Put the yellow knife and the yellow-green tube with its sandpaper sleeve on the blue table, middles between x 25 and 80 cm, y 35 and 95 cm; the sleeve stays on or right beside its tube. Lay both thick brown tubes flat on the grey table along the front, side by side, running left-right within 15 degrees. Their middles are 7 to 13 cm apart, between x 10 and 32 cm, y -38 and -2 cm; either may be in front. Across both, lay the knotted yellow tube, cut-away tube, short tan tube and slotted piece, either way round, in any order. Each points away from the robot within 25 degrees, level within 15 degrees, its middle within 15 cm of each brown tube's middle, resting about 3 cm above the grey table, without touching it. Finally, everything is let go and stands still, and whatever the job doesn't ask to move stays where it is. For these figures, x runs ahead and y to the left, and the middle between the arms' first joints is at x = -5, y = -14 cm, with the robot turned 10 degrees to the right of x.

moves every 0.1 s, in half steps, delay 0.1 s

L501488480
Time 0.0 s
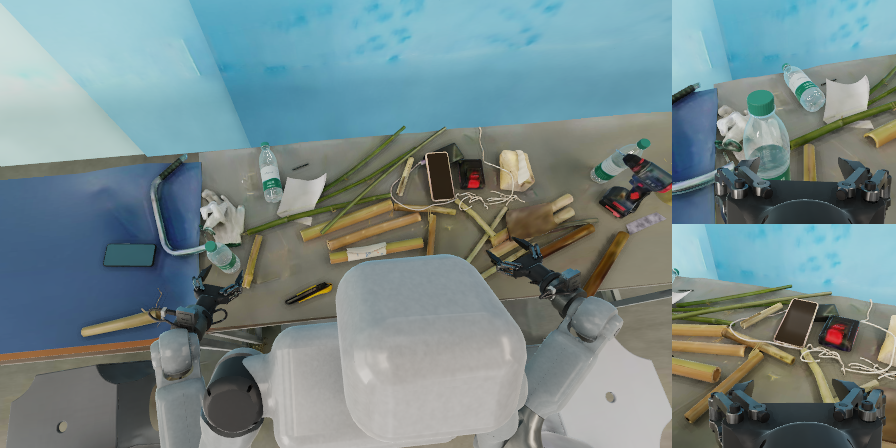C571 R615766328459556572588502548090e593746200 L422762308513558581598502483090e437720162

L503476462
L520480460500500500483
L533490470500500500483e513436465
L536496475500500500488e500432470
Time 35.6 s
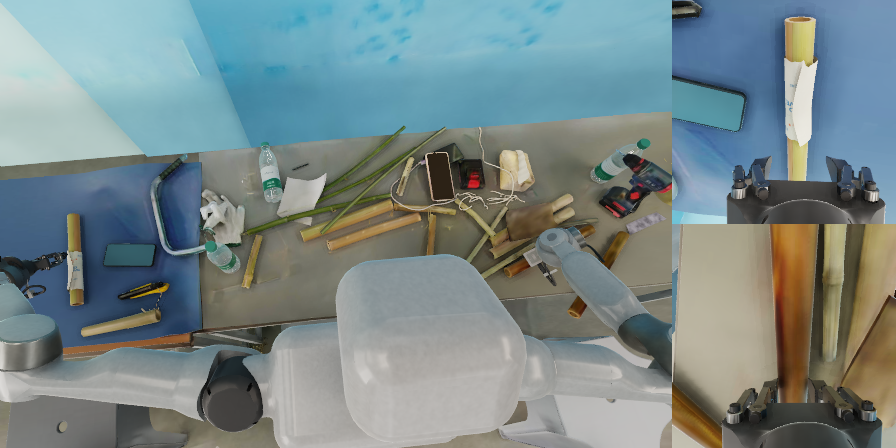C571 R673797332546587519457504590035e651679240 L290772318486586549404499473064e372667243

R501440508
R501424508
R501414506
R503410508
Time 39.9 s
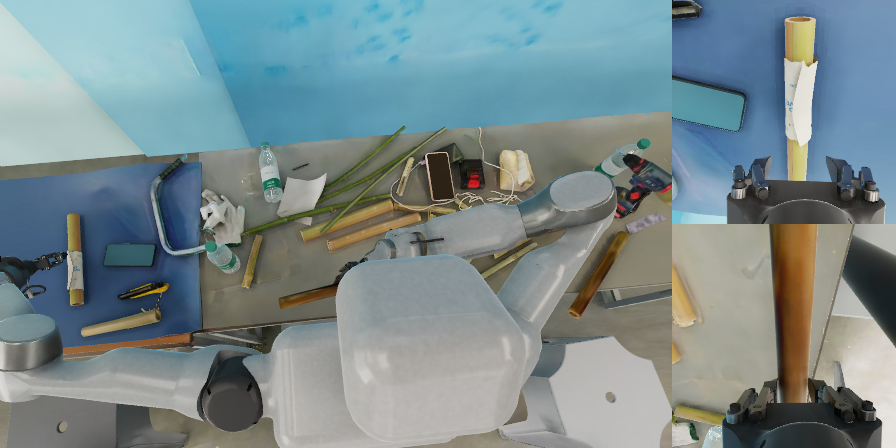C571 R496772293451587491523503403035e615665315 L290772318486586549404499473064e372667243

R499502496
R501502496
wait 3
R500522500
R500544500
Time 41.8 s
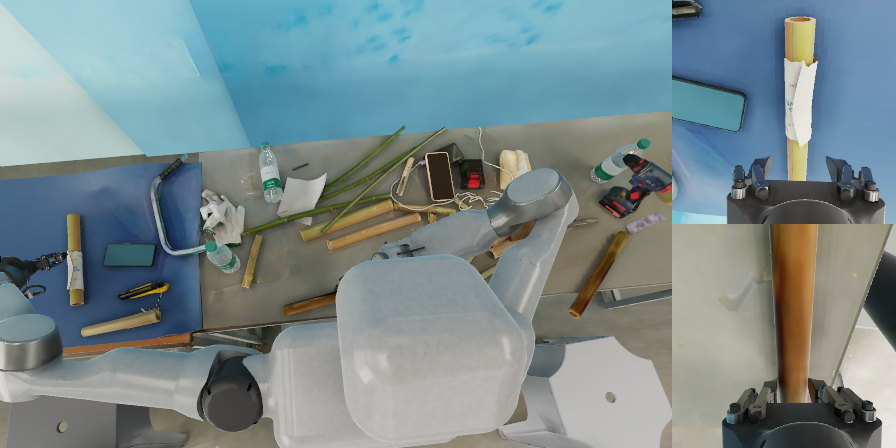C571 R496798292451586490524502403035e605677322 L290772318486586549404499473064e372667243

R500502502500500500519
R500502502500500500506
hold
hold
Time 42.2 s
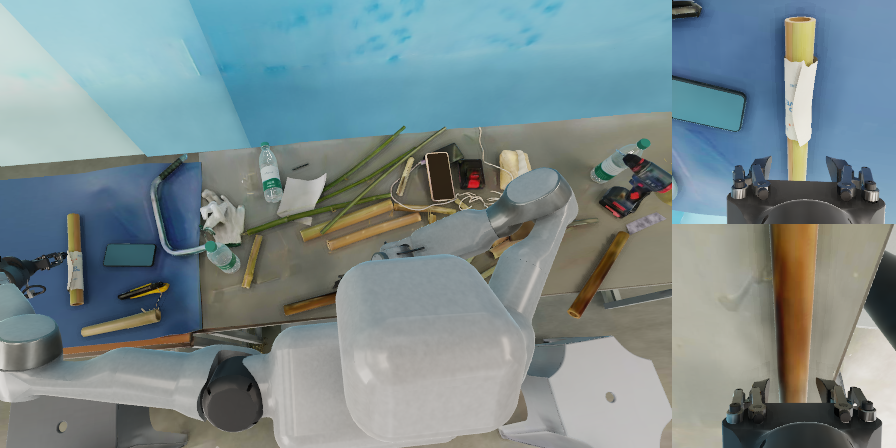C571 R496798292451586490524502403055e605676322 L290772318486586549404499473064e372667243

hold
R502484502
R500468500
R500448502
R500438502
R499426506e514440486
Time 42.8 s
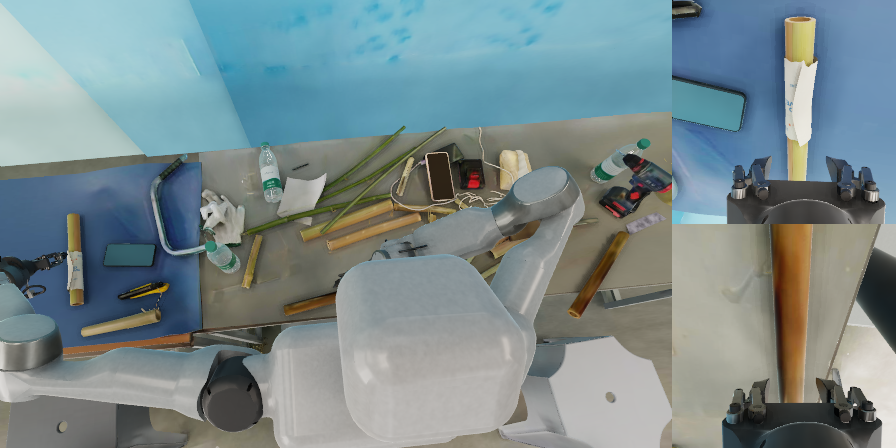C571 R496791291451587489524502403055e607672321 L290772318486586549404499473064e372667243

R499416506e514432484
R501418508504500501505
R499420508504500501505
R497452504
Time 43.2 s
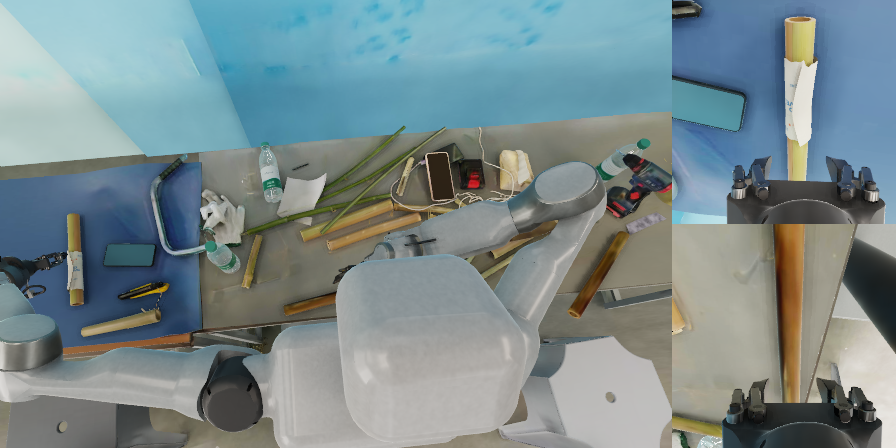C571 R497774291451587489524502403059e610661318 L290772318486586549404499473064e372667243

R497482506e501480494
Re496488499
hold
hold
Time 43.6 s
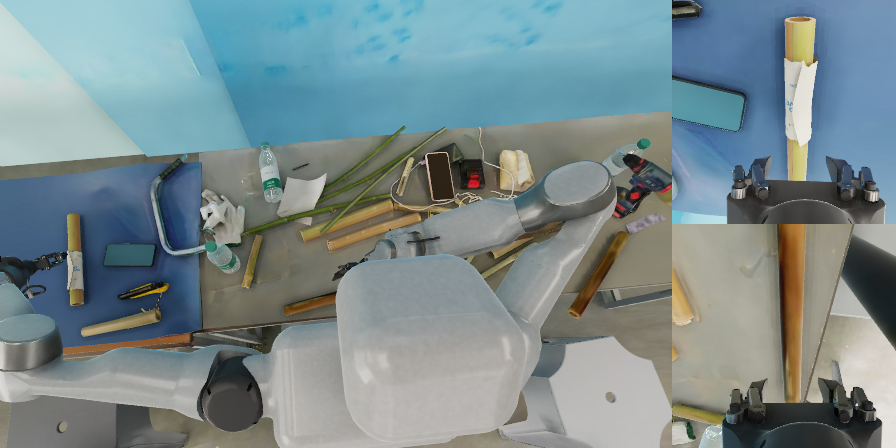C571 R496772292451587490524503403060e611658317 L290772318486586549404499473064e372667243

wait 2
R501498508500504500500e507500497
R502496531500512502500e520506489
R505494567501522504500e538514477
R513492605503536507500e556522464
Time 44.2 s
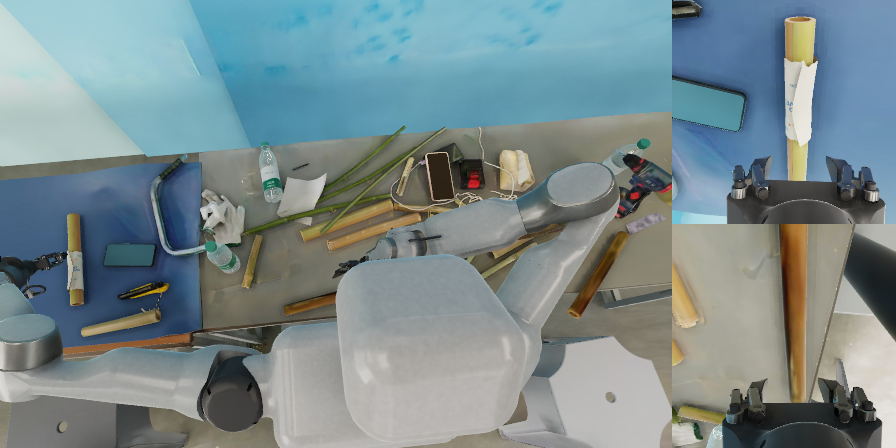C571 R496771298449586494517503401060e615659314 L290772318486586549404499473064e372667243

R531490636503546508500e570528449
R556490660503556508500e582534433
R587492680503566508500e587540417
R625494686501572508500e589544402
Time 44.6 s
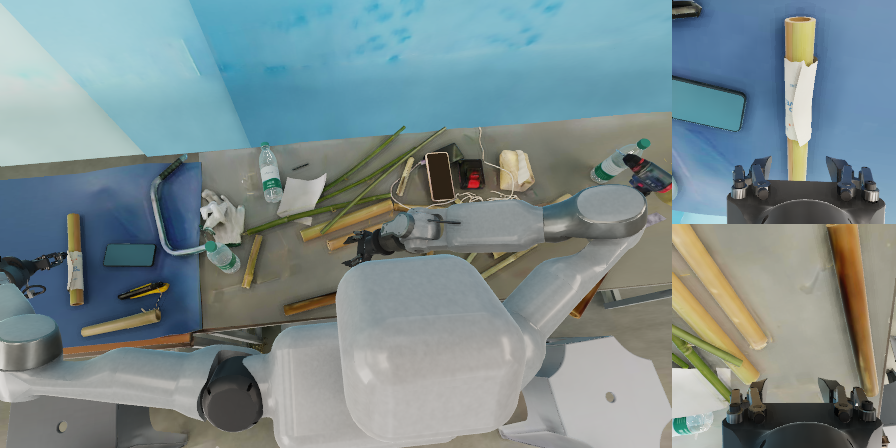C571 R504769324446583512485505401060e627664304 L290772318486586549404499473064e372667243

R670500684499578506500e587546385
R714504672499584506500e581546368
R756512648499588506500e573544355
R797518611497590504500e561540343
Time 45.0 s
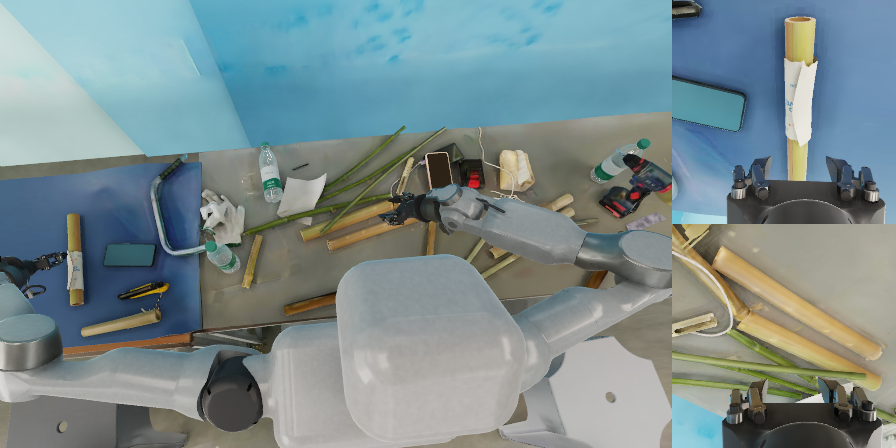C571 R538769360457581540436504423060e643672282 L290772318486586549404499473064e372667243

R826524565493590503500e546536335
R706516525496556501500e523522396
R719522493496556501500e513516395
R777526459493570503500e507520364
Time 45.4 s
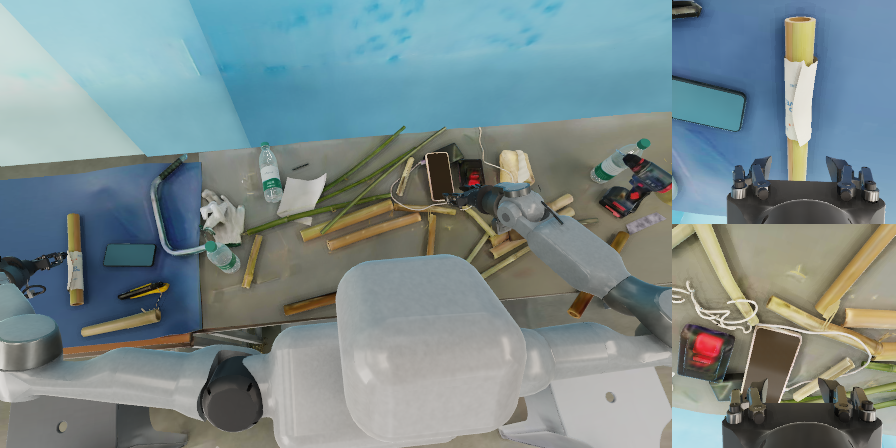C571 R593772372481582554406499467060e651678253 L290772318486586549404499473064e372667243

R719520465496554499500e503516397
R707518435496552499500e494512398
R747518394494564501500e483510378
R695518411494550499500e485506409
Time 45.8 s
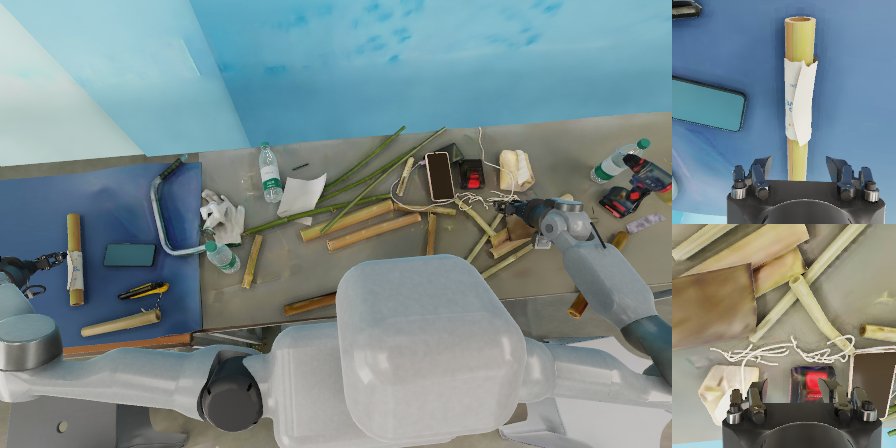C571 R635776363501583555400499503060e651681235 L290772318486586549404499473064e372667243

R673514391496546499500e478504412
R690510357496554499500e470504399
R723516314492564499500e460502387
R677510319494556499500e459498403
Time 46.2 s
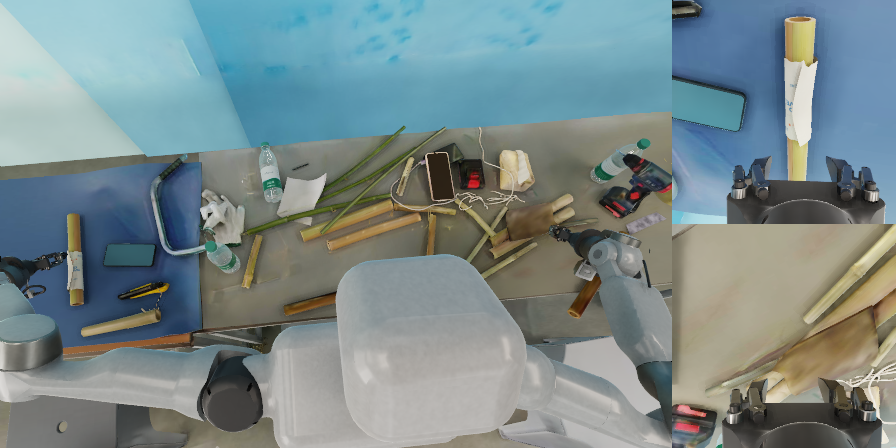C571 R675779339521585548408500540060e646682216 L290772318486586549404499473064e372667243

R635504346494544499500e464498424
R592502380496532499500e471498445
R555500425498520500500e480498467
R521500467500508500500e492498485
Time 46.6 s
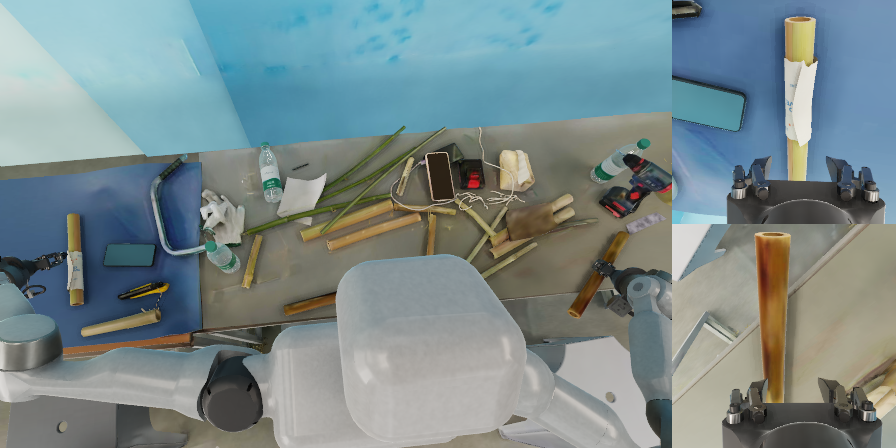C571 R700780310534587537423502564060e640681202 L290772318486586549404499473064e372667243

R508500489
R505500495
R503500496
R505500497
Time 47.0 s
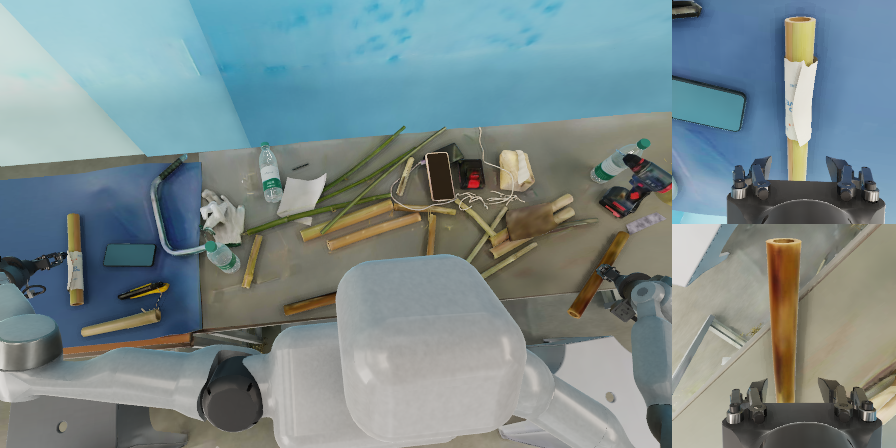C571 R700780309534587537424502565060e639681201 L290772318486586549404499473064e372667243

R505500495
R503500496
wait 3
R510522501
R520546503498502500500
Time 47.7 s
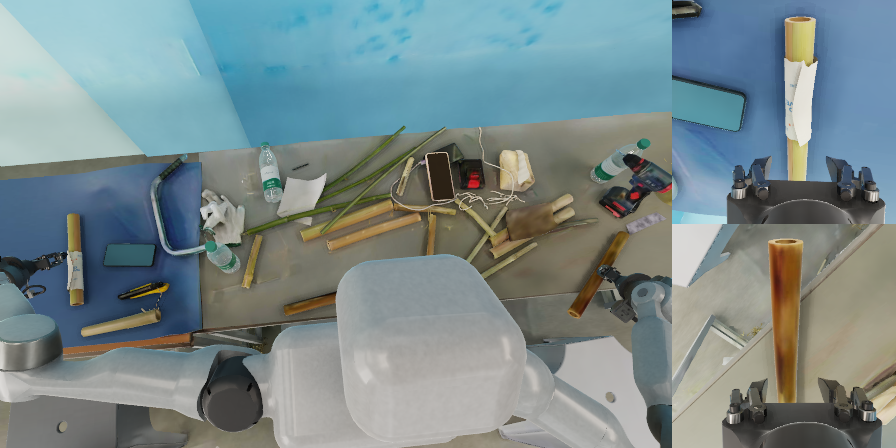C571 R701780309534586537424502565060e640681201 L290772318486586549404499473064e372667243

R519558511e527482548
R515556524e530478559
R508546513
R505532509
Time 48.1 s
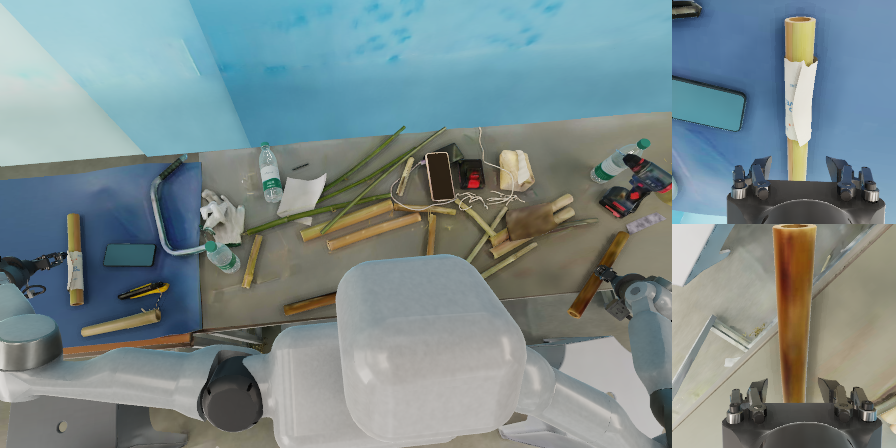C571 R706791311535587536425503566060e644679209 L290772318486586549404499473064e372667243

R504522513
R504522515e512492530
R504522517e512490530
R503524510
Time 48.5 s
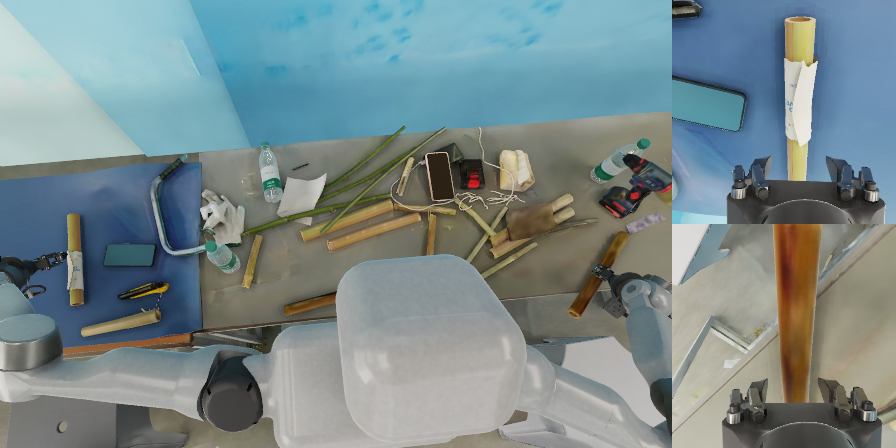C571 R707795313535586536425503566060e646679213 L290772318486586549404499473064e372667243

R501518508
R501514510
R499508508502500500460
R497504506502500500460
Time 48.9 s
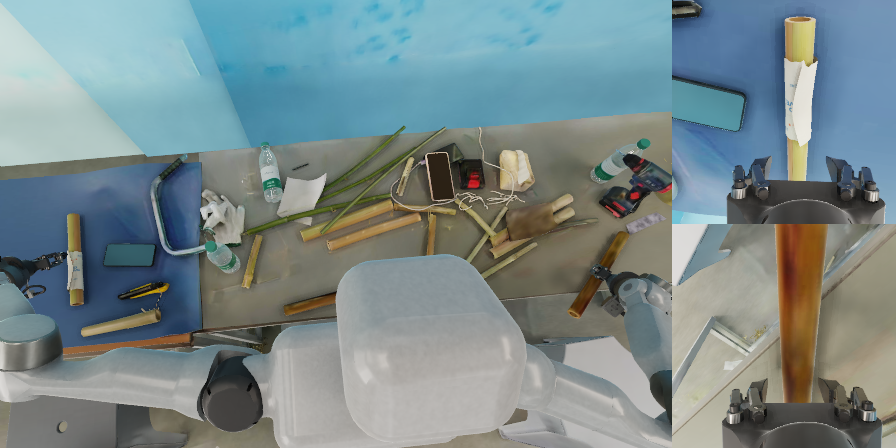C571 R708798314535587536425503566054e647679217 L290772318486586549404499473064e372667243

R495502503500500502460
R495500503500500502466
R495500503500500502466
R495502503500500500466
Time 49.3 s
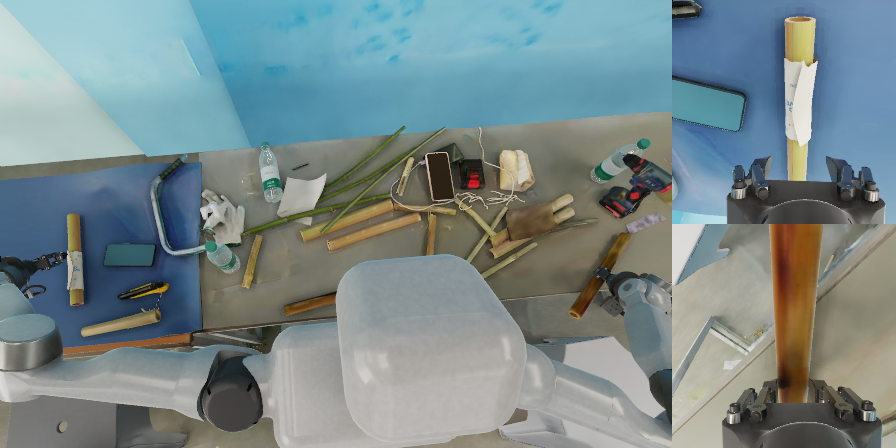C571 R708798314535587536425503566036e647679217 L290772318486586549404499473064e372667243

R497488504
R497474504
R500454502
R501444496
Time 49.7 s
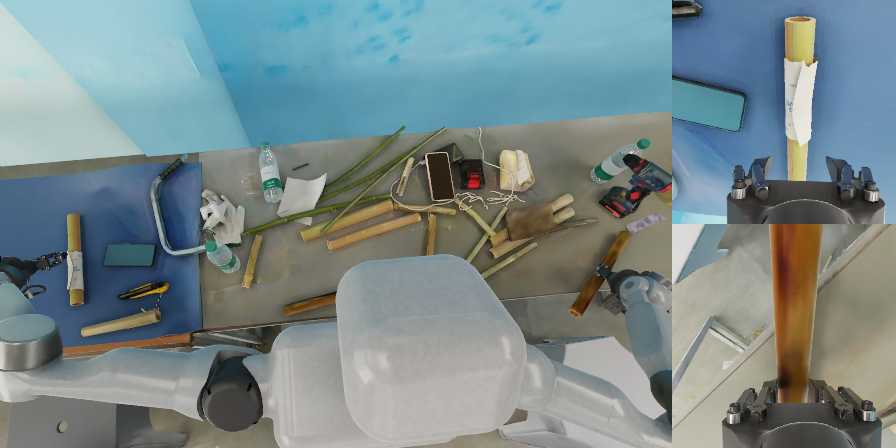C571 R707795315534587536425503566036e646678216 L290772318486586549404499473064e372667243

R492434485e487464466
R484430473e482454457
R472442456
R465454449
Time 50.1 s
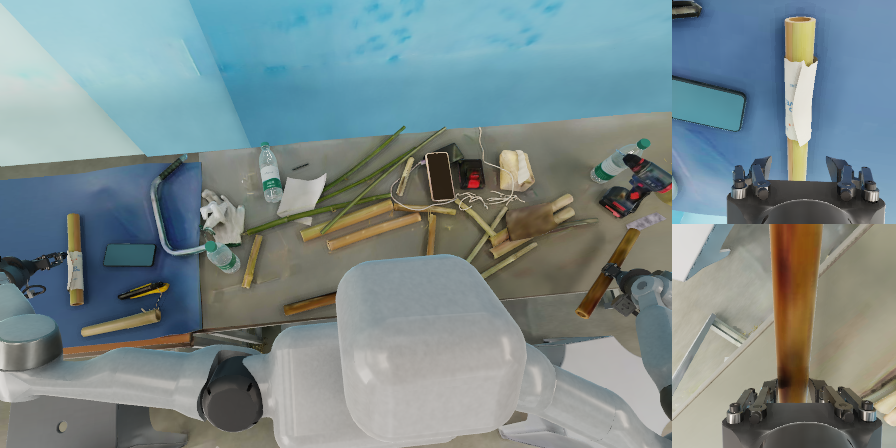C571 R704781311535587536424503565036e643672207 L290772318486586549404499473064e372667243

R467466451
R467472451e471450462
R467478451e472444468
R469484451
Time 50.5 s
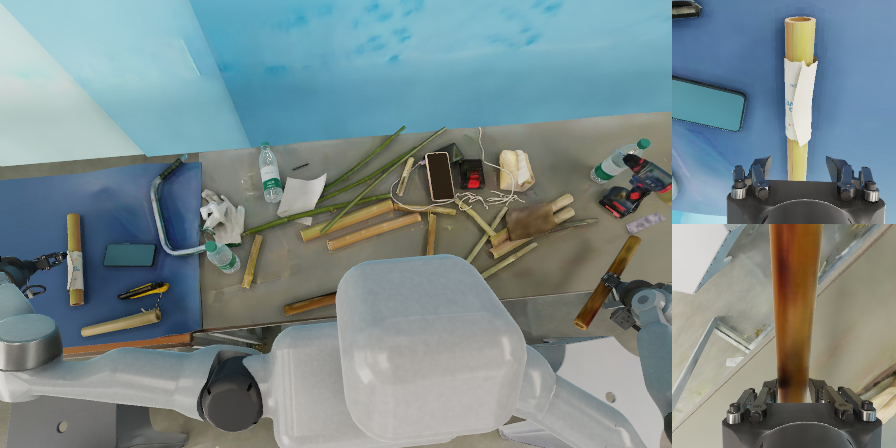C571 R697776303535586537425502566036e638667199 L290772318486586549404499473064e372667243

R477488464
R483488475
R487488478e487466492
R489488480e488464496
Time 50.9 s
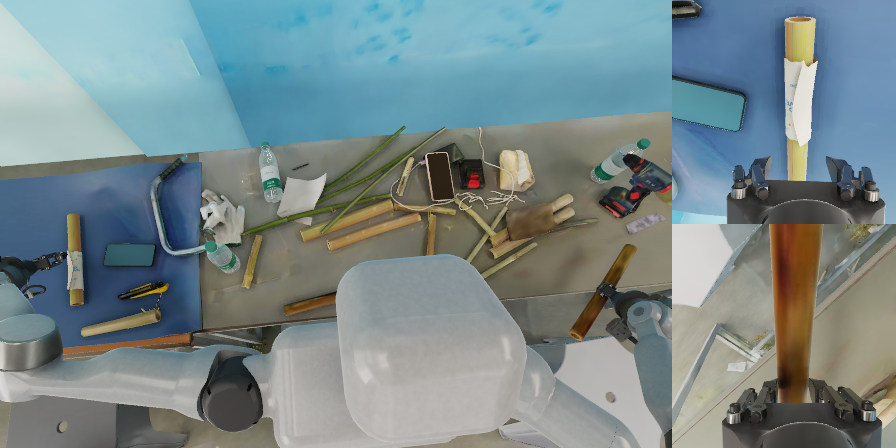C571 R692774297534587536425502566036e634661194 L290772318486586549404499473064e372667243

R489494480
R492494487
R493494491
R495494491
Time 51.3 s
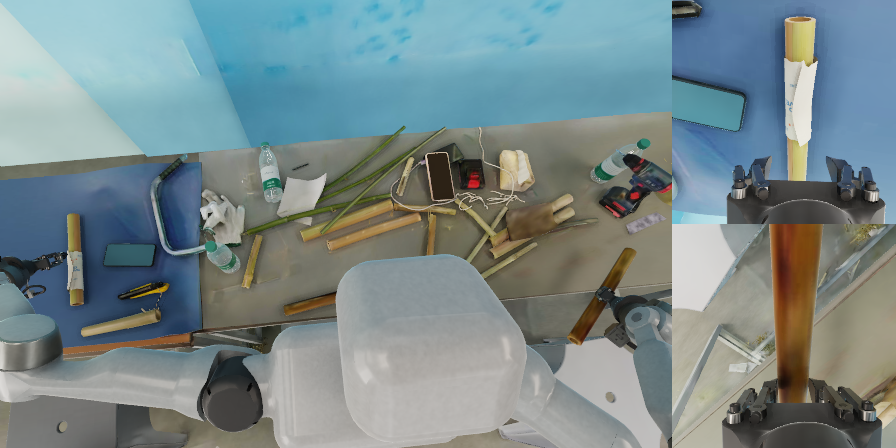C571 R690773294534587536425503566036e632657193 L290772318486586549404499473064e372667243

R495494491e494480501
R495494491e494478501
R495494489
R499494496
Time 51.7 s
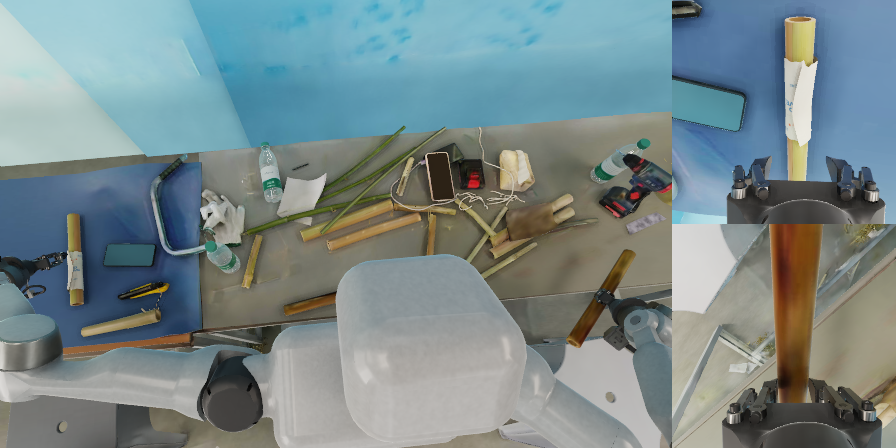C571 R688773292535587536425503566036e631654193 L290772318486586549404499473064e372667243

R502496498
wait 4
R495500509500496500490e504502503
R473508536501488504490e512508514
R439518574503478507490e528518530
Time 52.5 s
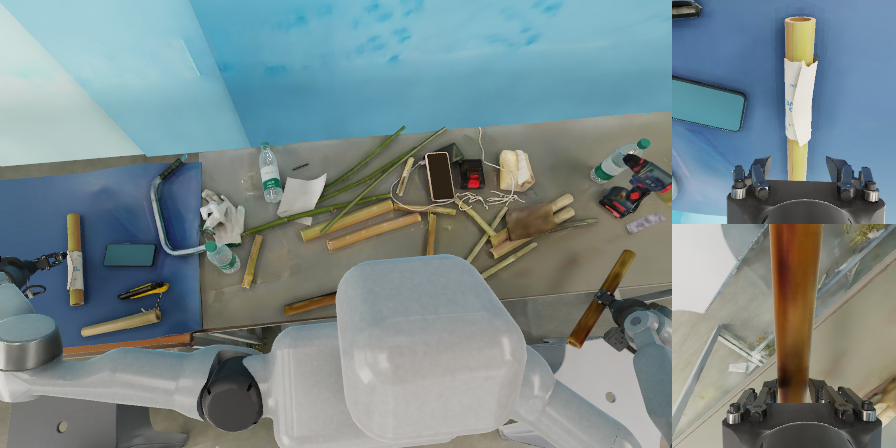C571 R687773293534587537423502564036e631655194 L290772318486586549404499473064e372667243

R403526611503466508490e542530546
R365530638504454513490e551540564
R328528657506444515490e557546581
R295524663508438517490e559550599
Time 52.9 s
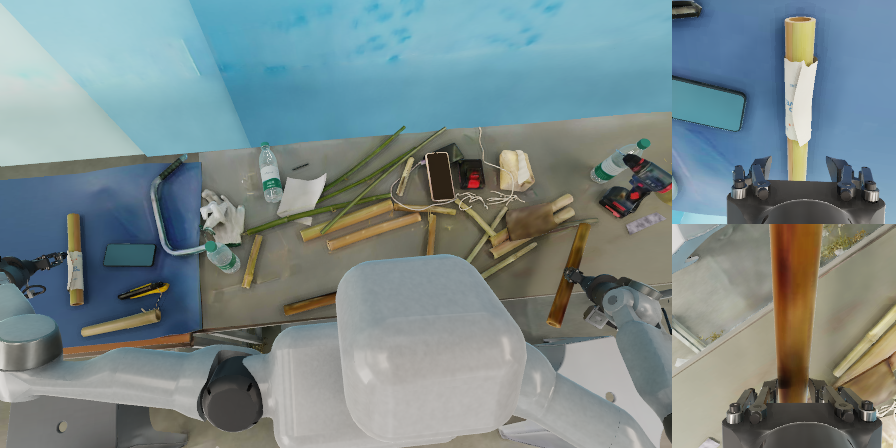C571 R667778314517588545410496543036e639660203 L290772318486586549404499473064e372667243

R261514660508430517490e556554617
R235502642508424515490e550554632
R214488621508418513490e540552645
R202476593508414511490e528550658
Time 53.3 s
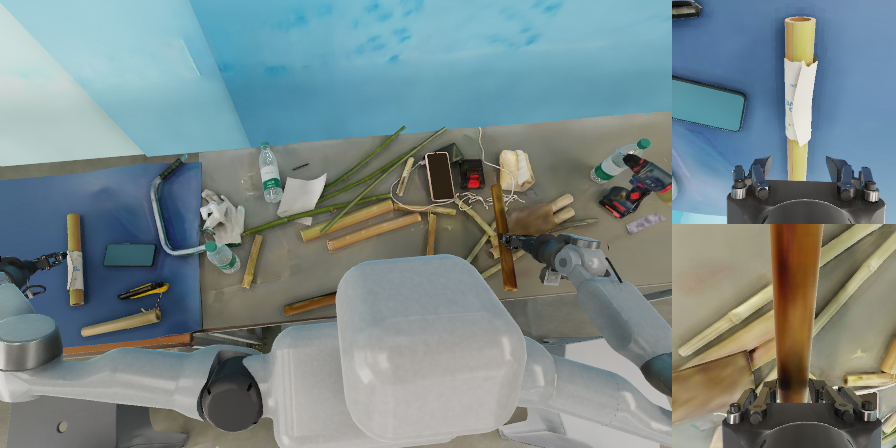C571 R612780345480585548402484487036e649671230 L290772318486586549404499473064e372667243

R198464562510414512490e512544667
R203456526511412508490e496534671
R221454490510412503490e477526673
R237456458510414501490e462520668
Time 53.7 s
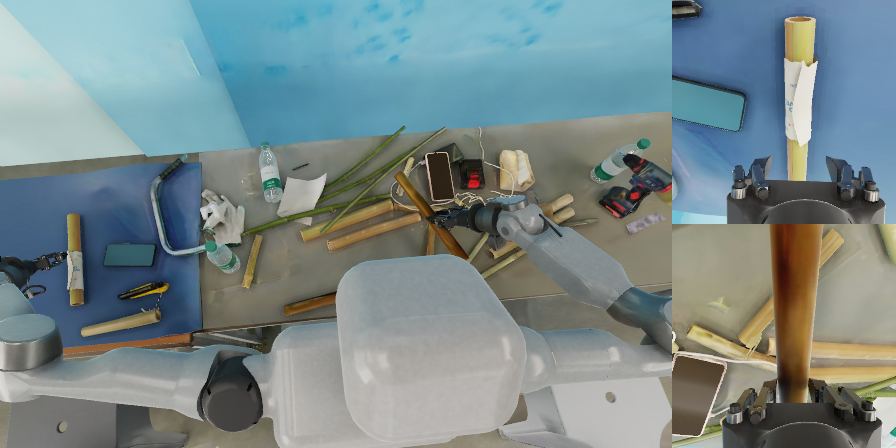C571 R562773352453581535423482439036e650677257 L290772318486586549404499473064e372667243

R268450441512418498490e447506662
R295452424513420496490e436498652
R323460410513426494490e426490639
R354468406513432492490e420484624
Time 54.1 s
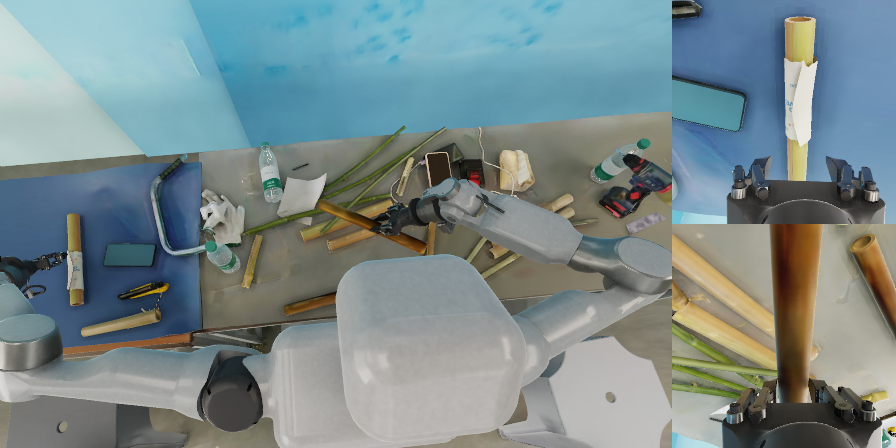C571 R518765338442581511468489406036e640679287 L290772318486586549404499473064e372667243

R382474406514438490490e420482606
R409480416514446490490e423480590
R428482425511454492490e429480571
R448488440511464493490e439482556
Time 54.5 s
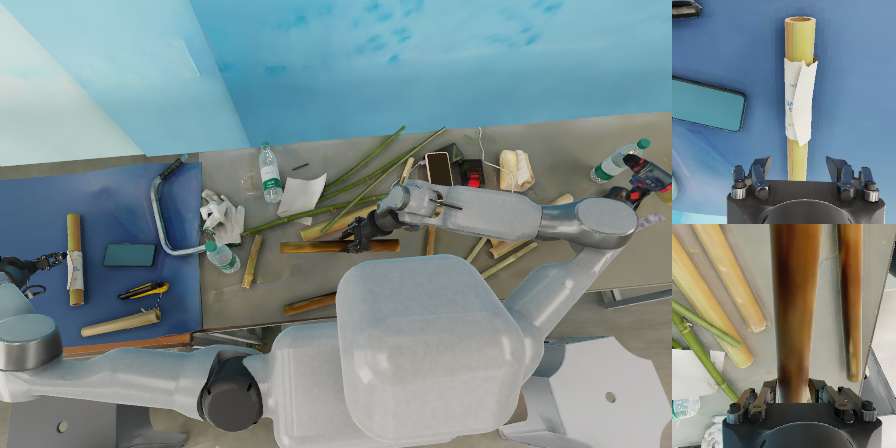C571 R497761321447585495507498400036e626676307 L290772318486586549404499473064e372667243

R464492456509472495490e454486538
R480496473505484497490e470490524
R490498488502494498490e486494510
R499500496
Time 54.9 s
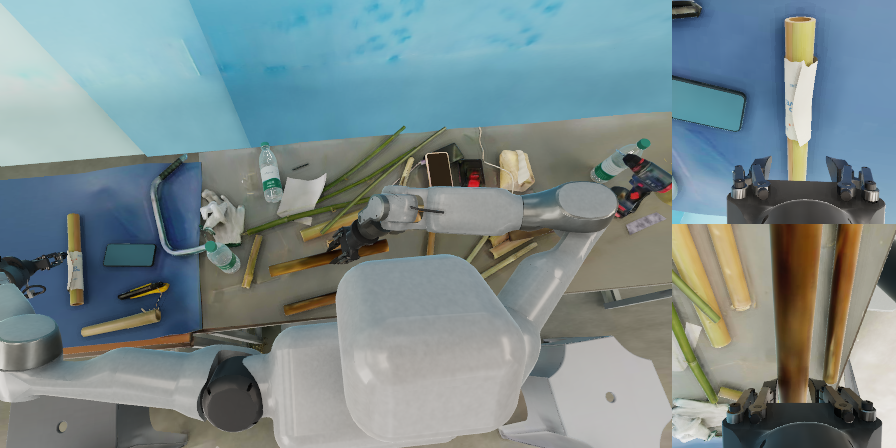C571 R491760313450586491523502403036e618674314 L290772318486586549404499473064e372667243

R500500498
hold
hold
R500524500
R500548500
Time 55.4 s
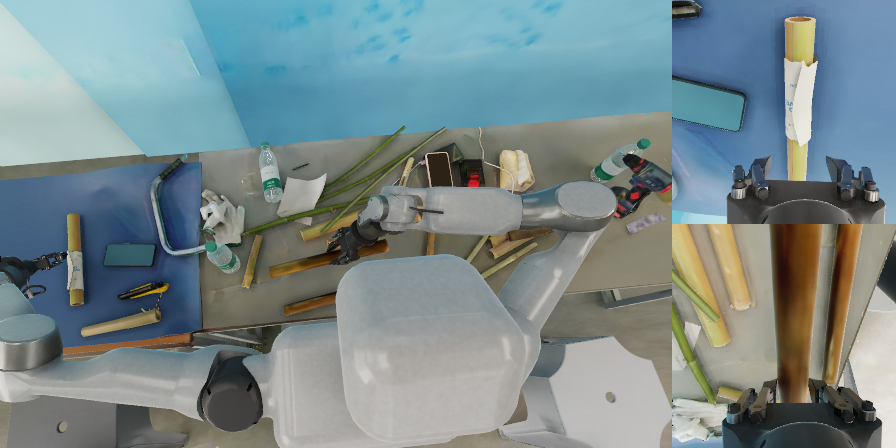C571 R491760313450586491523503403036e618673314 L290772318486586549404499473064e372667243

R501568496e480498515
R500576498e475492519
R506550499
R504548501
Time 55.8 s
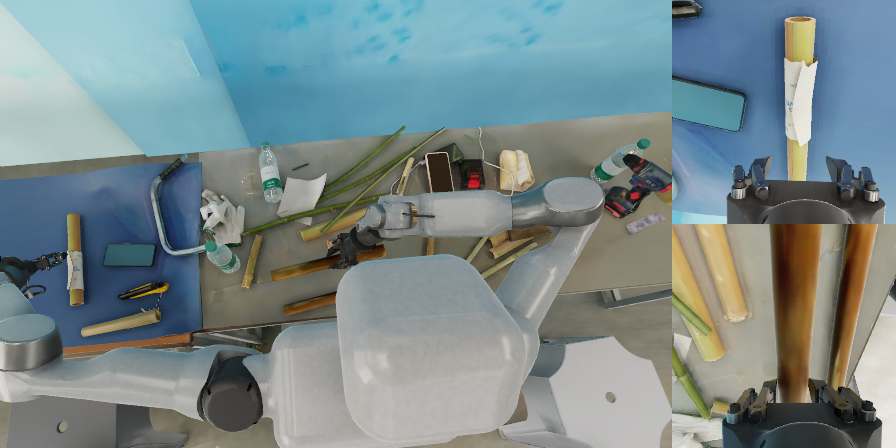C571 R491773313451587490523502403036e614674317 L290772318486586549404499473064e372667243

R498562500
R503554496e475496517
R503550494e473490518
R501554504
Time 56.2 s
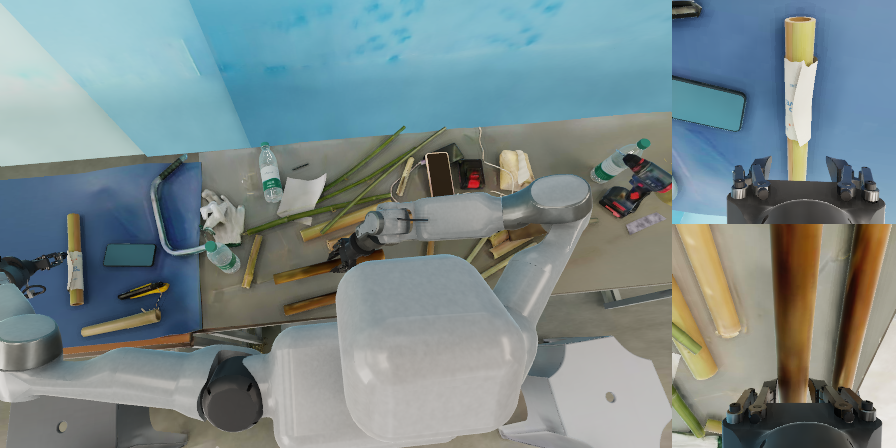C571 R491783312450586490523503403036e611677319 L290772318486586549404499473064e372667243

R502560502
R501556496
R501546496
R500538498e480508511
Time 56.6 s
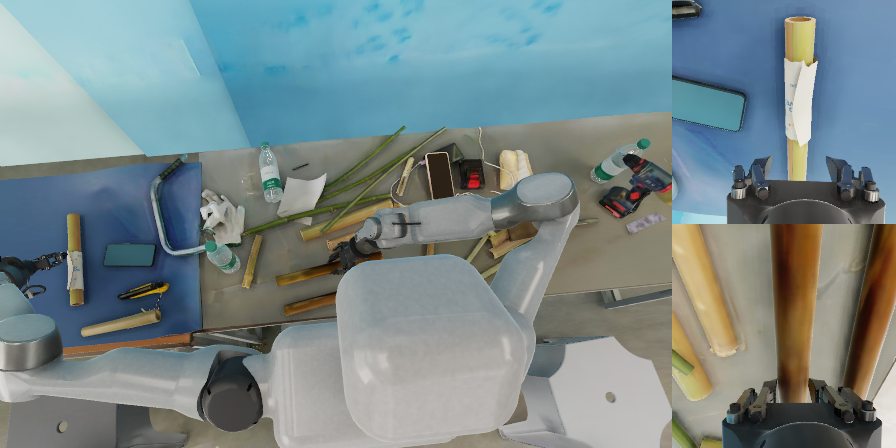C571 R491794313451586491523503403036e608679321 L290772318486586549404499473064e372667243

R500528500e482500510
R502522500
R500510502500500500523
R500506500500500500523
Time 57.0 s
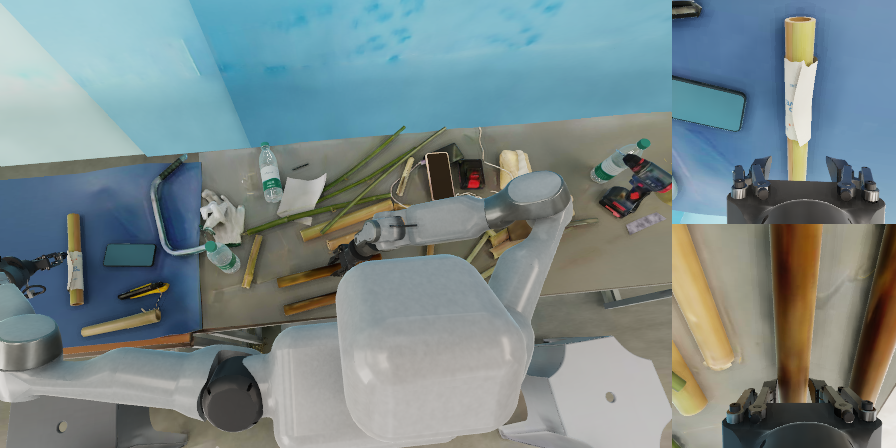C571 R491797313451587490523502403036e606680322 L290772318486586549404499473064e372667243

R500502500500500500519
R500502500500500500506
hold
hold
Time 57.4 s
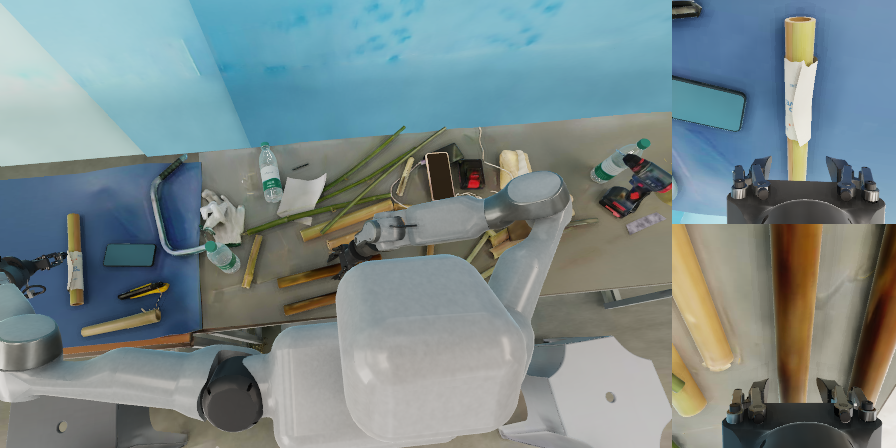C571 R491798313451586490523502403057e606680322 L290772318486586549404499473064e372667243

hold
R500486502
R500468502
R500448502
R500438502
R500426502502500500495e511446492
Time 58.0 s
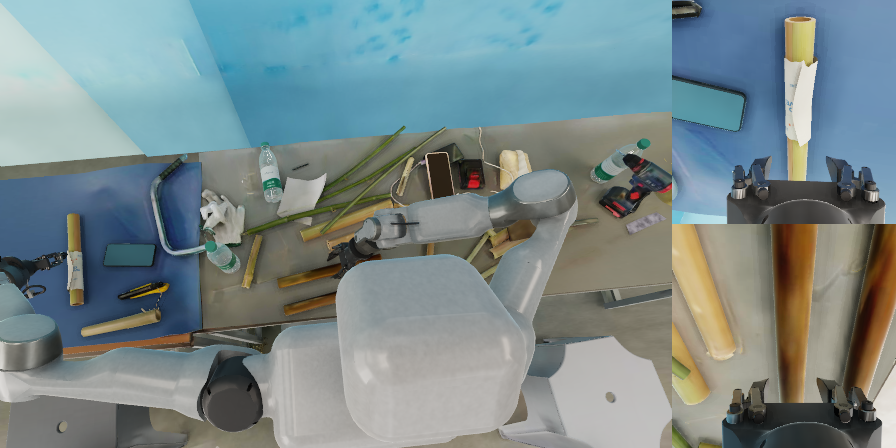C571 R491790312451587490523502403057e607675321 L290772318486586549404499473064e372667243

R500418502502500500495e512436490
R501418504502500500493
R501422506502500500495
R499452504
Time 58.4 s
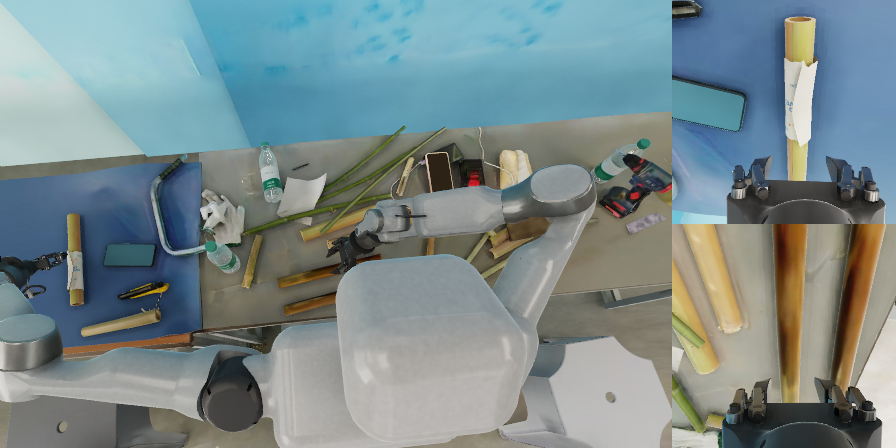C571 R491776312451587490523502403051e609667320 L290772318486586549404499473064e372667243

R499480504e498480498
Re496488499
hold
hold
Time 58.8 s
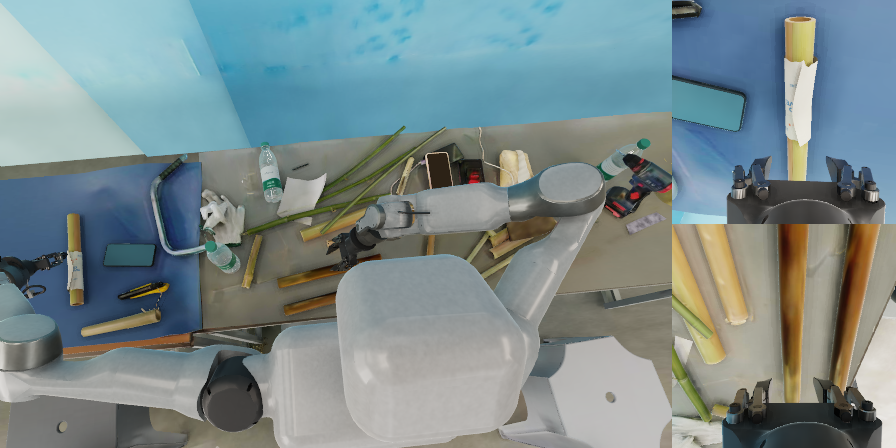C571 R491772313451587491523503403049e610663318 L290772318486586549404499473064e372667243

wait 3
R500500502e498498500
R503500507498506500500e500496500
R506500513496514499500e503492496
R511502522494520499500e505486493
R518502531492524499500e509482491
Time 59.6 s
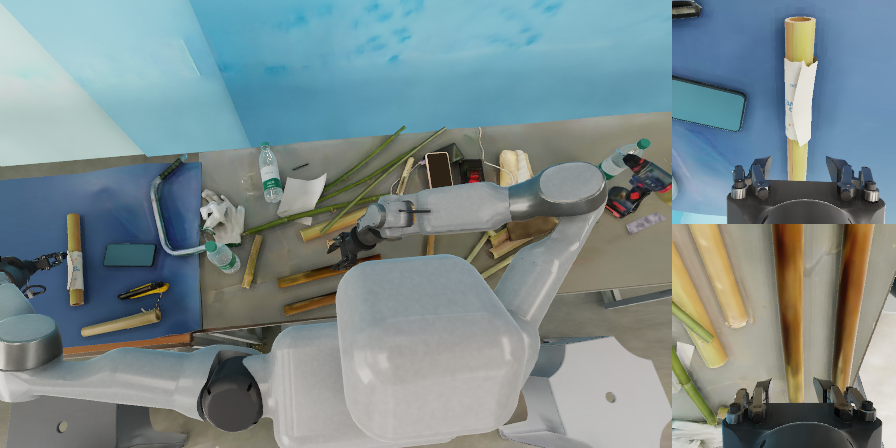C571 R492772314450586492515500401049e610661318 L290772318486586549404499473064e372667243

R524502542492530497500e512478488
R531502553494538497500e514476486
R538502558492542497500e517474482
R550504562491546495500e517472480
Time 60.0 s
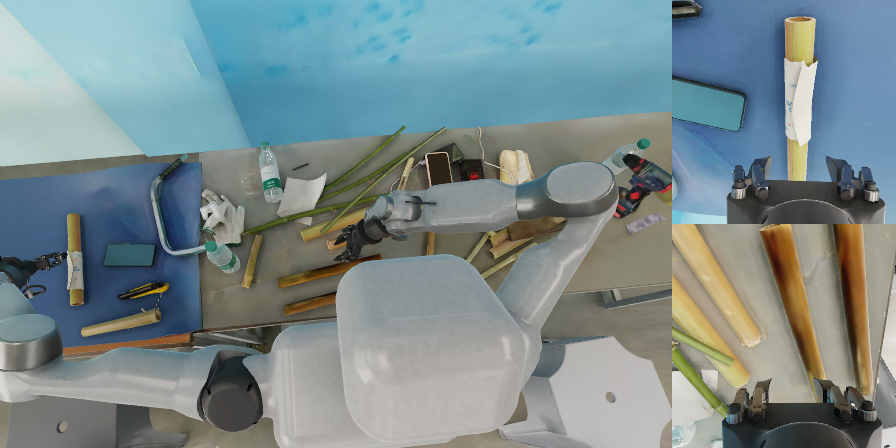C571 R496772322451587498493494400049e612657316 L290772318486586549404499473064e372667243

R559506569493550493500e517470478
R570508573493552491500e518470476
R583510570492556489500e518470474
R593510568492558489500e518470472
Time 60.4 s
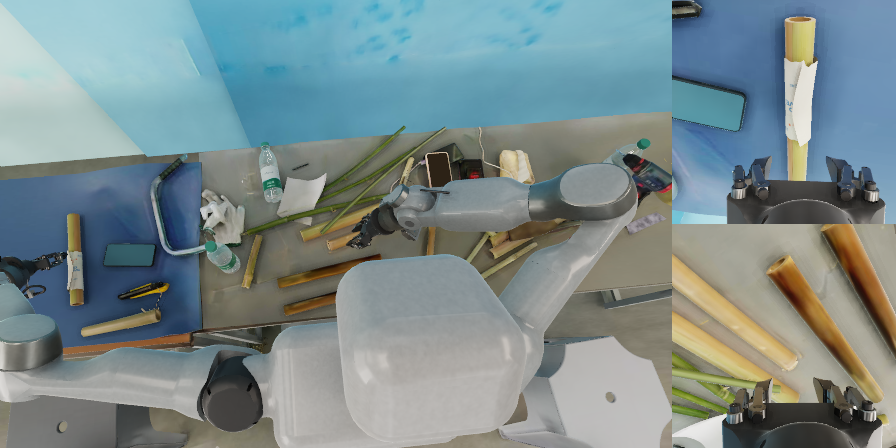C571 R511775337459590511452488413049e616650311 L290772318486586549404499473064e372667243

R601510559492560489500e520470471
R612510552490560486500e520472471
R615508541488558486500e518474470
R617508531488558484500e518476470
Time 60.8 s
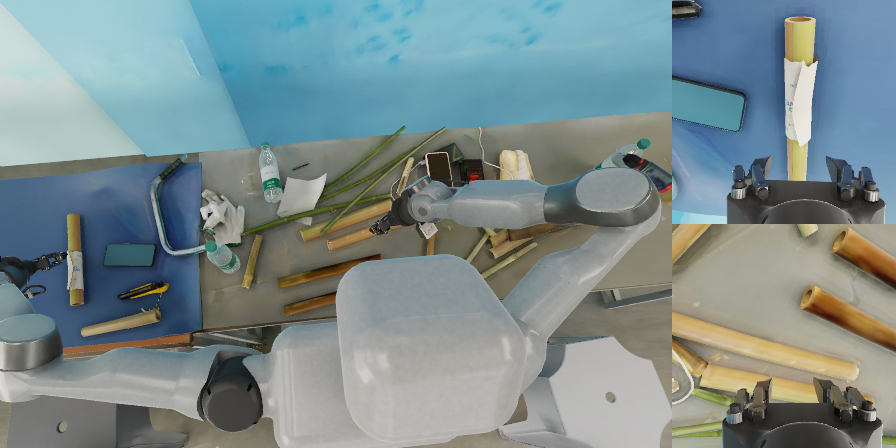C571 R533777346474595517419488442049e619645306 L290772318486586549404499473064e372667243

R617506517488556484500e518478470
R611504502486554486500e518480470
R604504493486550488500e516482472
R593502485486546488500e514484474
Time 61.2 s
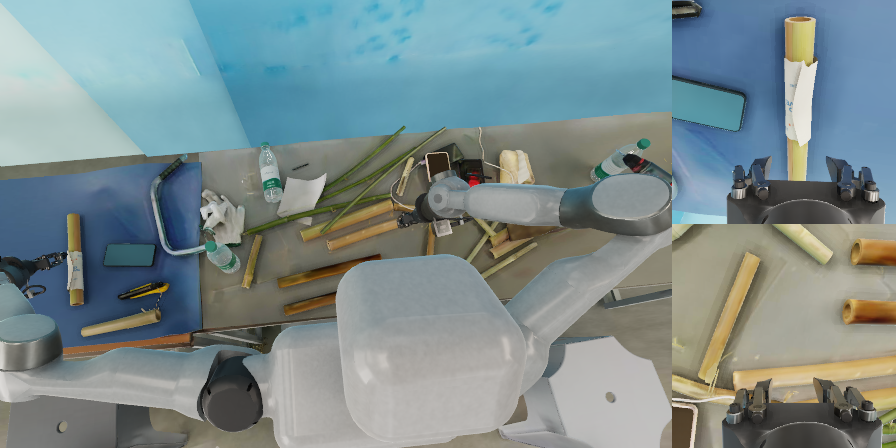C571 R553779347489598514403493475049e622641301 L290772318486586549404499473064e372667243

R582500477486542488500e514488476
R568498475487536490500e513490478
R556498476489530494500e511490479
R543498480491524495500e508492483
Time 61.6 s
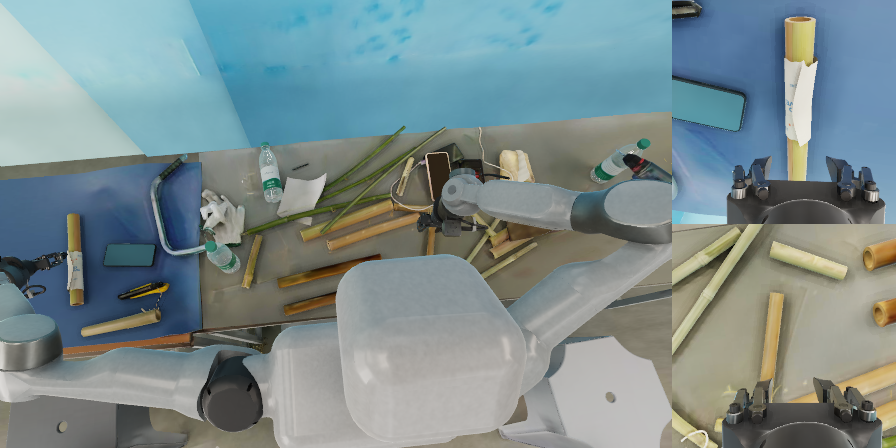C571 R569780341500600504400500503049e624638297 L290772318486586549404499473064e372667243

R533496484493518495500e508496489
R517498492496510499500e505498493
R508500501e503498494
R504500503
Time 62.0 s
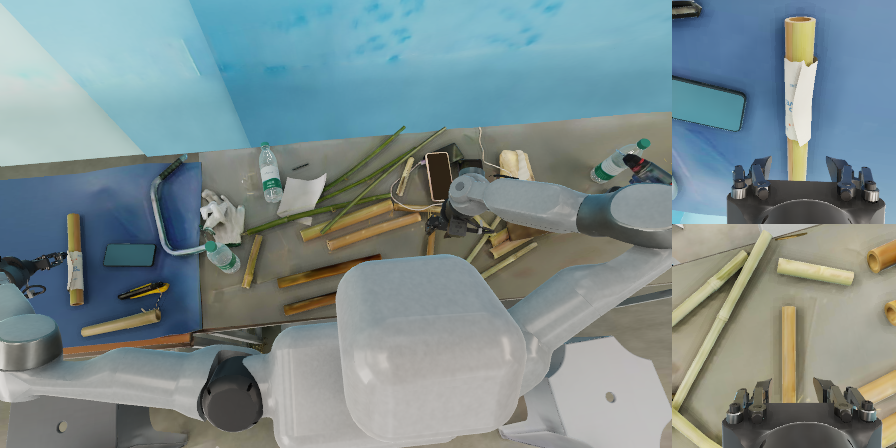C571 R575779338503600499401503514049e625637295 L290772318486586549404499473064e372667243

hold
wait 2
R500520502
R502538500
R505556497
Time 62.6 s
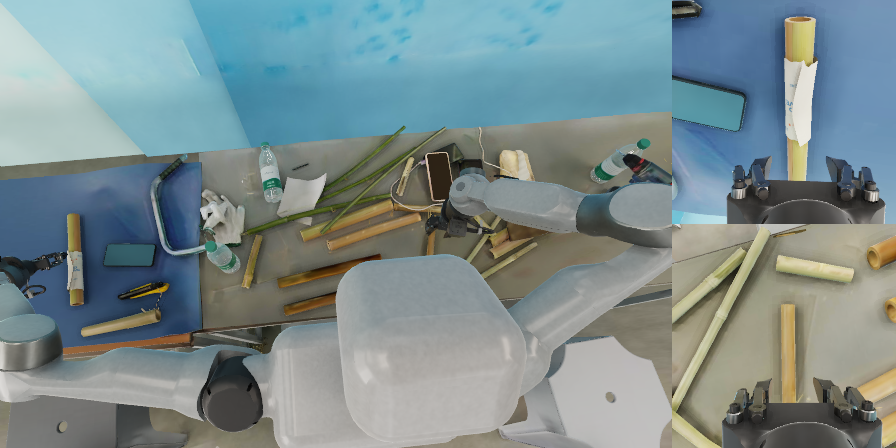C571 R575783338502600500401502514049e624639297 L290772318486586549404499473064e372667243

R503564496500502498500
R503560496
R503554494
R502538498
